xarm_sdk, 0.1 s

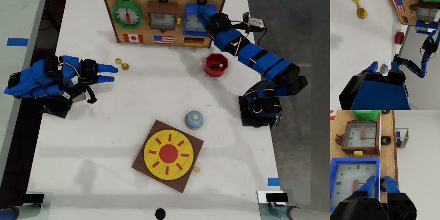R 212 -117 206, 74 67 -1, 1 0 100, 14. L 45 133 115, 21 -84 -50, 31 -42 85, 28. Camera -258 -45 623, 37 2 -93, 7 -100 0
right.set_servo_cartesian([211.7, -116.6, 206.0, 90.5, -0.5, 132.0])
right.set_gripper_position(108)
left.set_servo_cartesian([44.7, 133.4, 114.8, 120.2, 10.1, 19.9])
left.set_gripper_position(206)

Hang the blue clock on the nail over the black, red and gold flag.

right.set_servo_cartesian([206.8, -114.0, 195.1, 89.6, -0.5, 132.0])
right.set_gripper_position(139)
left.set_servo_cartesian([64.8, 133.4, 102.2, 123.1, 22.0, 32.4])
left.set_gripper_position(207)
